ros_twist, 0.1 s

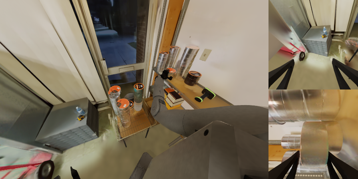R 391 -957 83, -17 -99 1, 1 -1 -100, 62. L 444 249 37, 93 0 -38, -11 -95 -28, 89. Base. Head -51 43. Camera 180 -6 601, 47 -56 -68, -77 -63 -1

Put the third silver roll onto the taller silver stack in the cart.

right_twist: {linear: {x: 0.000, y: 0.000, z: 0.000}, angular: {x: 0.00, y: 0.00, z: 0.00}}
right_gripper: {position: 0.062}
left_twist: {linear: {x: 0.000, y: 0.000, z: 0.000}, angular: {x: 0.00, y: 0.00, z: 0.00}}
left_gripper: {position: 0.089}
cmd_vel: {linear: {x: 0.000, y: 0.000}, angular: {z: 0.00}}
head: {pan: 0.00, tilt: 0.00}
